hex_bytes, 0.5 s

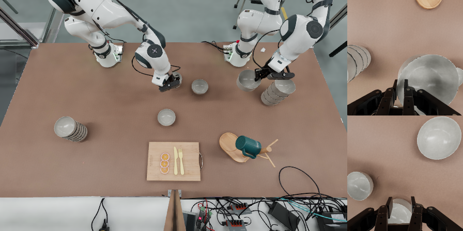R -18 892 538, 20 98 7, -93 21 -30, 41. L 493 789 529, -12 99 3, -99 -12 -6, 16. Camera 1047, 0 94 35, 100 0 0

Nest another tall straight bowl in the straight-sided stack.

7804EA9D588780480989B8254847178197E77F3FFF
